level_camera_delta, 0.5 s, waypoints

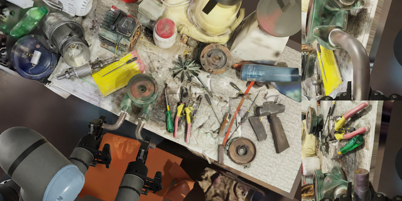R -13 1212 29, 26 57 78, -14 82 -56, 26. L -187 1238 111, 28 60 75, -2 78 -62, 23. Camera 1278, 0 99 15, 100 0 0

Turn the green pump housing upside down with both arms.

R502510496499500498474 L498510498500500500477
